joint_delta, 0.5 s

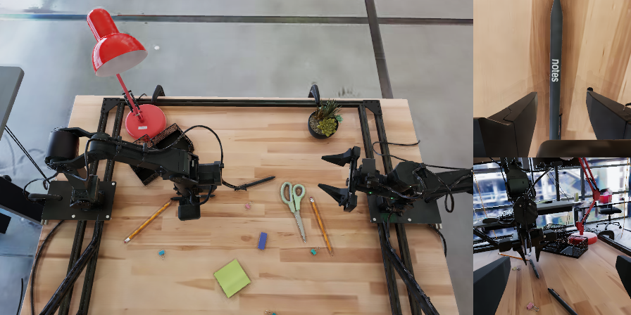R joints 8 1 2 2 21 4, 30 -221 203, 23 97 3, 97 -23 -9, 80. L joints 3 102 63 -49 -1 -3, 17 151 37, 1 -2 -100, -99 -10 -1, 35. Camera -304 7 1029, 41 0 -91, 1 -100 0

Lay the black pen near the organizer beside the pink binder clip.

L502513511493501498492
